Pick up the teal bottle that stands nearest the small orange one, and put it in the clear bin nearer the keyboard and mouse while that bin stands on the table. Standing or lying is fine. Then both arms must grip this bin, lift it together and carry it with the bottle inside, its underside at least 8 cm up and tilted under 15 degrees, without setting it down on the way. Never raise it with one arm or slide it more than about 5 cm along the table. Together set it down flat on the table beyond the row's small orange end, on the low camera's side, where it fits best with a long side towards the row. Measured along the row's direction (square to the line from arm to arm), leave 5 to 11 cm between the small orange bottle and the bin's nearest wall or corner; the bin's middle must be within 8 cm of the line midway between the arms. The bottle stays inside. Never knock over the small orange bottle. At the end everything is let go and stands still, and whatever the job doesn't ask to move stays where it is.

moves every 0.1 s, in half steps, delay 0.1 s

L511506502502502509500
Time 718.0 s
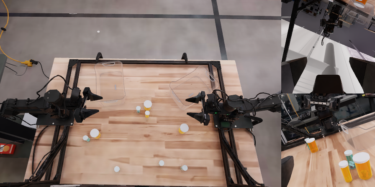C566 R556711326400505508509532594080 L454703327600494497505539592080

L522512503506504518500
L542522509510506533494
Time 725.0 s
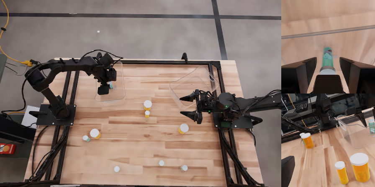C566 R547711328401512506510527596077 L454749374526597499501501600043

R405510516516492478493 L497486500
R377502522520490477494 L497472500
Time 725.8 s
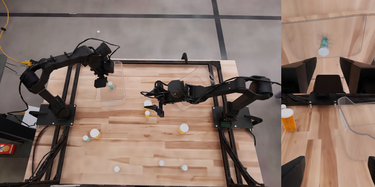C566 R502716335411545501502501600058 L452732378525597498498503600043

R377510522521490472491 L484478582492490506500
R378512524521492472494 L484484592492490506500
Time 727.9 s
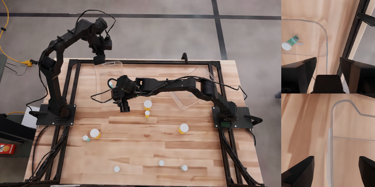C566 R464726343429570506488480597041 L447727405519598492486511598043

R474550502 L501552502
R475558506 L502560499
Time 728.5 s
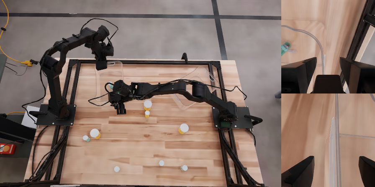C566 R458740344429570506488480597036 L447740405519598492487511599037

R499498498500500500485 L500500500498500501470
L500500500500500500490
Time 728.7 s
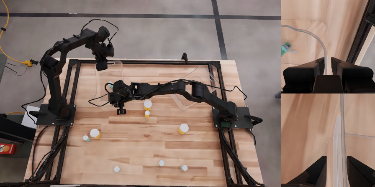C566 R458740344429570506488479597018 L448741405519598491486511598007

hold
hold
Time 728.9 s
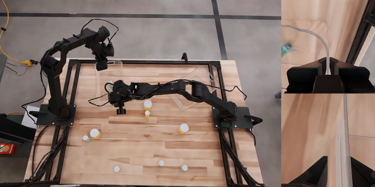C566 R458740344429570506488480597017 L447741405519598492486511598004

hold
R500500500500500500484
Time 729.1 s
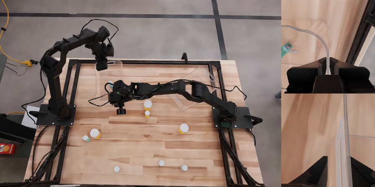C566 R458740344429570506488480597017 L447741405519598492486511598004

R500500500500500500484
R499500496500498500494
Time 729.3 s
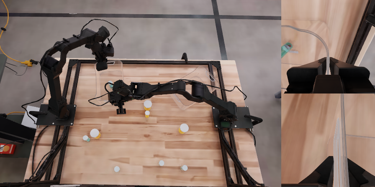C566 R458740345429570506488480597006 L448741405519598492486511598004

R500500497500500500495
R499500498500500500495
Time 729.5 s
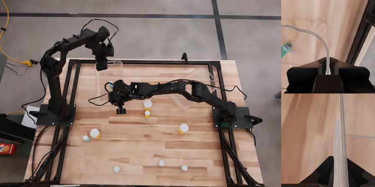C566 R458740345429570506488480597006 L448741405519598492487511598004

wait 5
R500486500 L500486500
R500472500 L497472500
R502446499 L500448500
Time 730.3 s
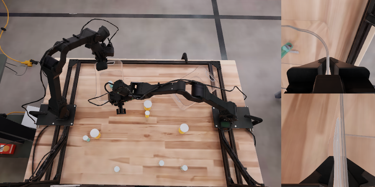C566 R458740344430571506488480597006 L448739405519598491487511598004

R500424500 L500432500
R501416502 L500422500
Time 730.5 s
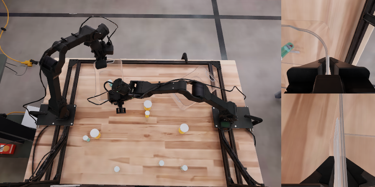C566 R458735344430571506488480597005 L447734405519598491487512598004

R501416502 L500424500
R500432500 L500440500
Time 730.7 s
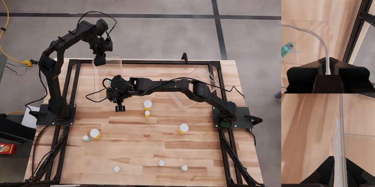C566 R458727344430571506488480597005 L448726405519598491487511598004

R500450500 L498456501
R500470503 L500480500
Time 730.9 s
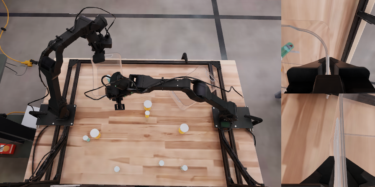C566 R458722344430571506488480597005 L447720405519598491487511598004

R500486500 L500494500
R500492500
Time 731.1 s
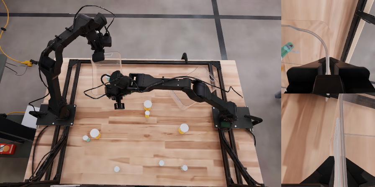C566 R458720344430571506488480597005 L447719405519598491487511598004

R500492500
R500490500
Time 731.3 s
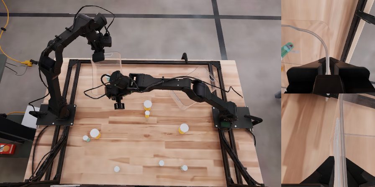C566 R458720344430571506488480597005 L447719405519598491487511598004

R500492500
R497492500
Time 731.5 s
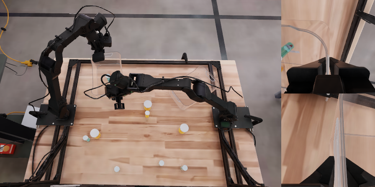C566 R458720344430571506488480597005 L448719405519598491487511598004

R500494500
R500494500
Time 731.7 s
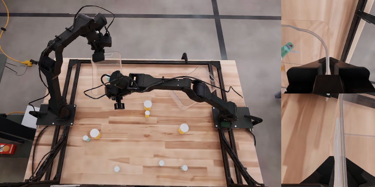C566 R458720344430571506488480597005 L448719405519598491487511598004

hold
hold
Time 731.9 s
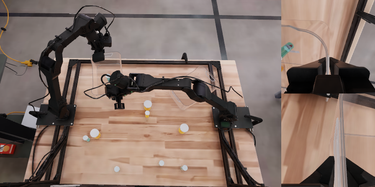C566 R458720344430571506488481597005 L448719405519598491487511598004

hold
R502484496 L502484496
R503468490 L504470492
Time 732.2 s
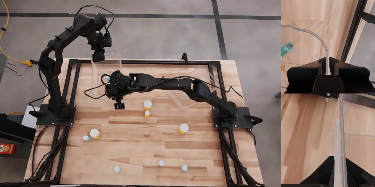C566 R458719344430571506488481597005 L448718404519598491487511598004

R520468463500496500496 L511470464500496500497
R536476441500494500496 L519476438500492500497
